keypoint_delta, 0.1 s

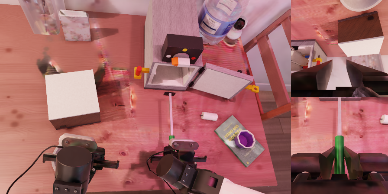R 202 752 159, -1 72 69, 100 2 0, 18. L -58 626 131, 7 71 70, -100 0 10, 26. Camera 847, 14 91 39, 99 -15 0

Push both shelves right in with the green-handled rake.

R523518491512500501476499502 L506507521495495510528494499
